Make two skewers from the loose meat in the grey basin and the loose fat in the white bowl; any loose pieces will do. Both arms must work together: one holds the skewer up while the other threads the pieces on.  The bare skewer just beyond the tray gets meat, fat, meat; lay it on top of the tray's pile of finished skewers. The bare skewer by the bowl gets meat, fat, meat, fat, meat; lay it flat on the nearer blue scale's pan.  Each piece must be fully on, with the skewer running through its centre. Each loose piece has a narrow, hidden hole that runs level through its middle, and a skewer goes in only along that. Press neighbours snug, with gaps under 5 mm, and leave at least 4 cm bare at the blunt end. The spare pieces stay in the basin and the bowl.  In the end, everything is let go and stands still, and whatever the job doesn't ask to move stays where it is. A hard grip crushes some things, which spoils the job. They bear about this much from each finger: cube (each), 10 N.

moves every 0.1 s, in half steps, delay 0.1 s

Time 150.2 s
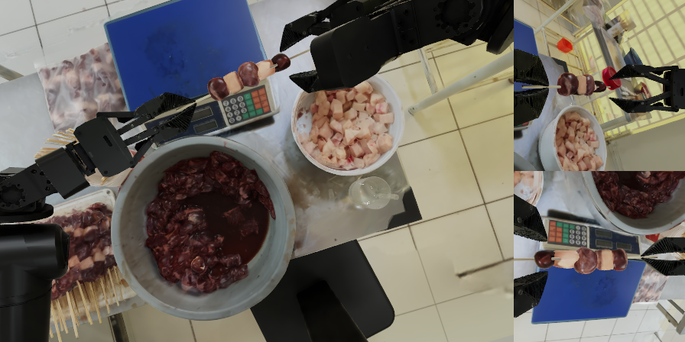C586 R513609298446582516462459583038e626550264 L474613284577535554539542418003e425594163

R557454475 L501520513494478491498
R563468467 L500526522492470487498
R566484462 L506532521488468485498
R563492463 L503532524488466485498
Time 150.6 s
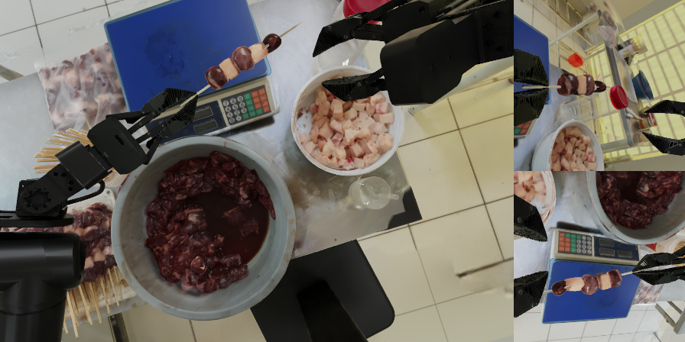C586 R524601292445582516462459583038e637548256 L474617289568532566556535425003e426596160

R548498472 L506532523490466486498
R531498482 L508530524490466486498
R514498493 L502536526488466485498
R504498498 L496540528489464483498e541544503
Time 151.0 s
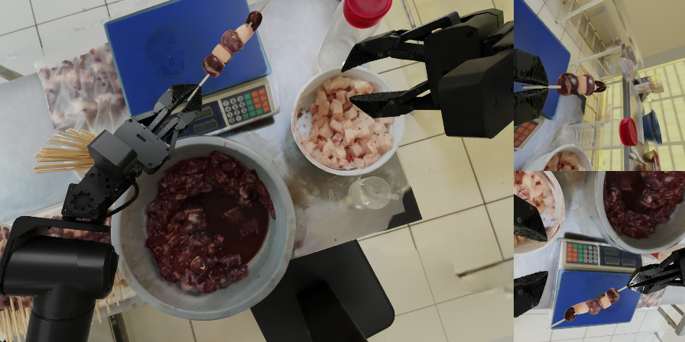C586 R533601286446582516462459583038e645548248 L473624295551532580578522441003e430602158

L483550532489464483498e548548508
L475558534489464483498
L464564536488464485498
L466566537488466485498
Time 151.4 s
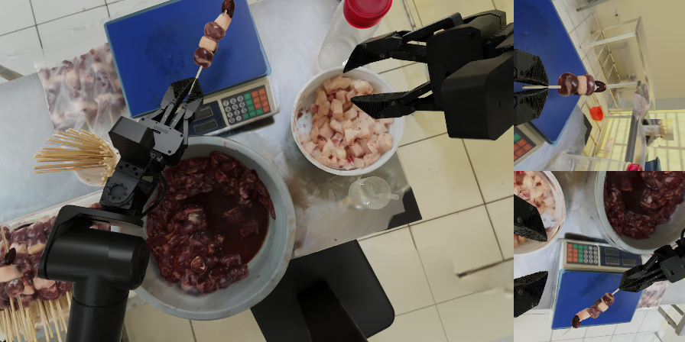C586 R533601286445582516462458583038e645548248 L469635303531534589593509464003e438610160

L473560530492474487498
L481554518494482491498
L487544508498490496498
L495536504
